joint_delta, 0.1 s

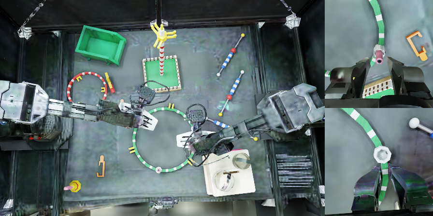R joints 18 19 23 -17 55 119, -69 -124 15, 26 -7 -96, 2 -100 8, 10. L joints -5 10 24 19 49 -78, 17 89 55, 23 -15 -96, 49 87 -1, 30. Camera -165 19 1052, 21 -1 -98, -4 -100 0

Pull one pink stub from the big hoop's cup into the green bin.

R500500500500500500490 L501500504500497496501
